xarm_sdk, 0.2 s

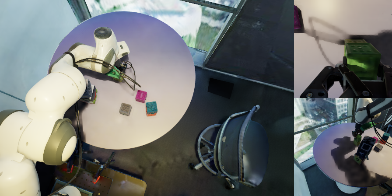R 710 0 87, 0 0 -100, 3 100 0, 55. Camera 321 -304 1051, 28 9 -95, 30 -95 0
arm.set_servo_cartesian([710.3, 0.5, 86.5, -179.9, -0.3, 178.1])
arm.set_gripper_position(528)

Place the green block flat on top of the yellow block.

arm.set_servo_cartesian([713.8, 0.0, 84.6, -179.9, -0.3, 178.1])
arm.set_gripper_position(850)
